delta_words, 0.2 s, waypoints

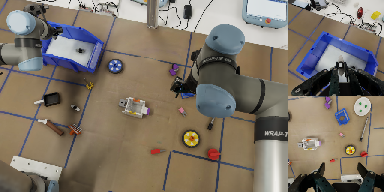R 162 647 197, -4 99 -13, 96 0 -29, 87. L -432 766 557, -12 87 48, 97 0 23, 18. Camera 972, 0 95 31, 100 0 0

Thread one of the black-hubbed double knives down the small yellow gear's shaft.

L right 79 down 18 near 90 cw 6 close 18
